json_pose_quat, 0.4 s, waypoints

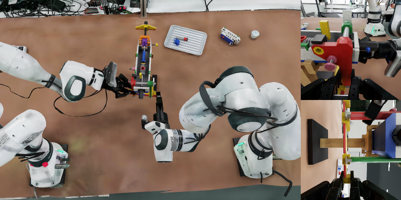R 272 -50 138, 100 3 -4, 4 1 100, 16. L 280 80 185, -11 -86 -49, -99 9 5, 24. Camera -271 20 1221, 43 -2 -90, -4 -100 0
{"right": {"position": [0.272, -0.050, 0.138], "rotation": [0.484, 0.502, 0.521, 0.494], "gripper": 0.016}, "left": {"position": [0.280, 0.080, 0.185], "rotation": [0.387, 0.591, -0.630, 0.322], "gripper": 0.024}}

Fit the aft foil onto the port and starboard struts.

{"right": {"position": [0.268, -0.049, 0.137], "rotation": [0.486, 0.496, 0.523, 0.494], "gripper": 0.000}, "left": {"gripper": 0.000}}
